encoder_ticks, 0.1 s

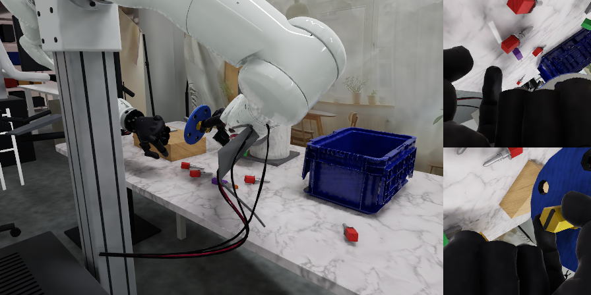R joints -69 -35 26 -108 -5 -6 -8, 336 -10 164, -37 89 -26, -92 -31 24, 16, tips -10 -143 194, -1 -160 185, -30 -138 94, -13 -136 83, 2 -128 80. L joints 47 -24 9 -98 89 2 50, 262 117 64, 8 -32 -94, 26 -91 33, 22, tips -31 152 184, -20 170 179, -29 139 86, -18 136 76, 1 130 70. Camera -291 -662 371, 70 65 -29, 68 -73 0
1269,1648,2339,819,1992,1981,1952,16,-10,-143,194,-1,-160,185,-30,-138,94,-13,-136,83,2,-128,80,2583,1772,2153,936,3055,2071,2617,22,-31,152,184,-20,170,179,-29,139,86,-18,136,76,1,130,70

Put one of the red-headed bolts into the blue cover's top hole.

1274,1637,2362,854,2187,1968,2056,0,-11,-144,194,-1,-160,185,-30,-138,94,-13,-136,83,2,-128,80,2540,1738,2161,921,3216,2081,2571,25,-31,152,184,-20,170,179,-29,139,86,-18,136,76,1,130,70
